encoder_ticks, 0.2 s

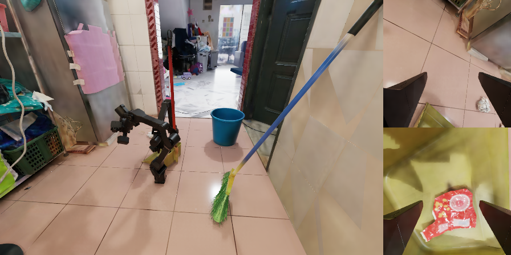R joints 81 97 60 -53 0 36, 43 32 36, 1 0 -100, 71 -70 0, 86. L joints -22 60 69 -55 -1 -45, 266 144 269, 65 -25 -72, 21 -85 49, 80. Camera -251 963 782, 6 -88 -47, -100 -7 0
2971,3156,2733,1447,2050,2456,86,1801,2726,2834,1420,2042,1535,80

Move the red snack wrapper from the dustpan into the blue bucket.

2972,3161,2725,1459,2050,2459,86,1801,2726,2834,1420,2042,1535,80
